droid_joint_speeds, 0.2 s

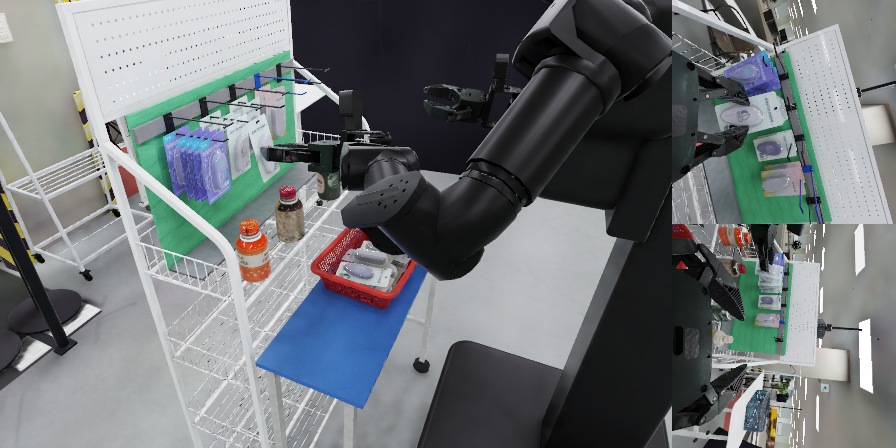R joints 57 -1 -7 -141 -3 -10 11, 340 -233 278, 99 15 7, 14 -99 9, 89. L joints -32 48 -67 -120 45 14 62, 554 129 237, 99 -2 -10, -5 -97 -26, 38. Camera 50 872 618, 36 -76 -54, -91 -42 0

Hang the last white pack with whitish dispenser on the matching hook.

[0.00, 0.00, 0.00, 0.00, 0.00, 0.00, 0.00, 0.00, 0.00, 0.01, 0.00, 0.00, 0.00, -0.01, -0.01, 0.75]
